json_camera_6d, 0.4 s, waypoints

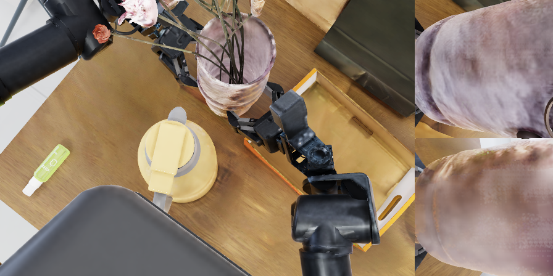R 76 -77 797, -55 -60 58, 79 -61 11, 78. L 8 -137 809, 75 56 36, -55 82 -15, 78. Camera 902, 0 -19 -98
{"right": {"position": [0.076, -0.077, 0.797], "rotation": [-0.284, -0.516, -0.808, 0.786, -0.608, 0.112], "gripper": 0.078}, "left": {"position": [0.008, -0.137, 0.809], "rotation": [0.381, 0.084, -0.921, -0.546, 0.824, -0.150], "gripper": 0.078}}

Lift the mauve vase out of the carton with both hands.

{"right": {"position": [0.072, -0.072, 0.829], "rotation": [-0.283, -0.514, -0.810, 0.787, -0.607, 0.110], "gripper": 0.076}, "left": {"position": [0.009, -0.126, 0.839], "rotation": [0.370, 0.083, -0.925, -0.558, 0.816, -0.150], "gripper": 0.076}}
